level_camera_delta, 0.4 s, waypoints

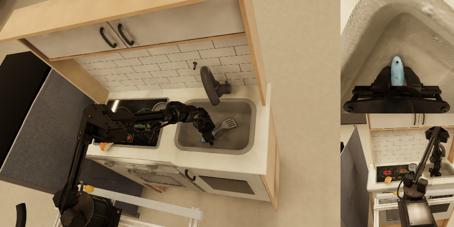R -187 748 357, 0 100 1, -36 -1 93, 18. Camera 767, -34 80 50, 92 40 0

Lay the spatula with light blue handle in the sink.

R500504500500500500490
